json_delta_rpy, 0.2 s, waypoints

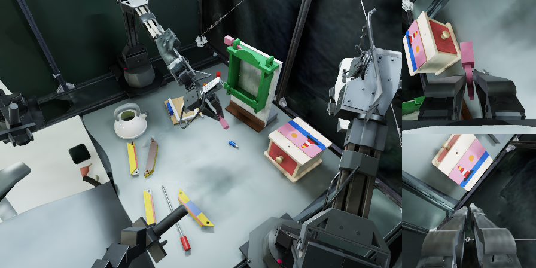R 186 -326 359, 37 26 -89, 62 64 45, 0. L 72 -53 173, 33 -61 -72, -74 31 -60, 7. Camera -311 -529 794, 35 55 -76, 84 -55 -1

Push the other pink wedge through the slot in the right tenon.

{"right": {"position": {"x": -0.1, "y": -0.1, "z": -0.1}, "rotation": {"roll": 0.0, "pitch": 0.0, "yaw": -0.1}, "grip": 0.01}, "left": {"position": {"x": -16.5, "y": 10.6, "z": -0.2}, "rotation": {"roll": -3.7, "pitch": 8.4, "yaw": 5.8}, "grip": 0.00}}
